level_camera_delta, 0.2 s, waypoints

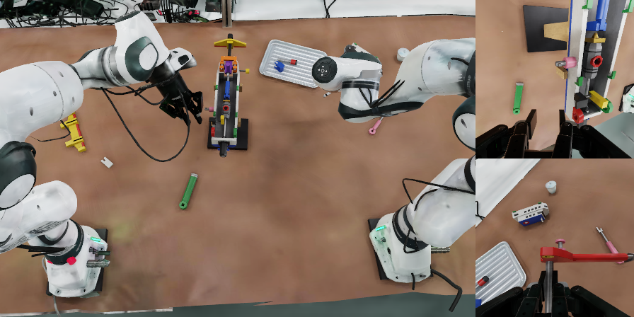R 369 1037 781, 40 78 47, 55 20 -81, 12. L -132 949 580, 37 88 -29, 92 -39 -2, 35. Camera 1221, 0 90 43, 100 0 0

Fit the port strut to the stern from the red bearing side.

R482484474504489503488 L518457503499503483501
